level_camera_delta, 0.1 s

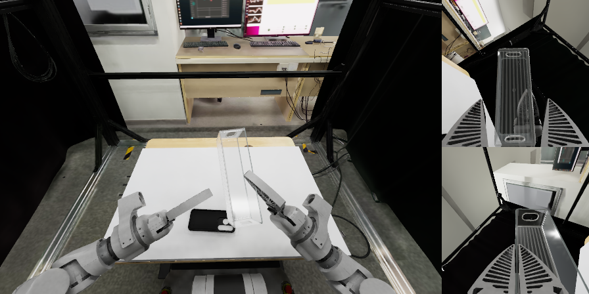R 75 377 275, -69 -43 58, -10 85 51, 4. L -40 425 255, 86 -17 48, 12 -85 -52, 119. Base. Camera 641, 0 70 71, 100 0 0

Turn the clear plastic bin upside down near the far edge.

R500499500500500500496 L506503502499499500500 B500500500
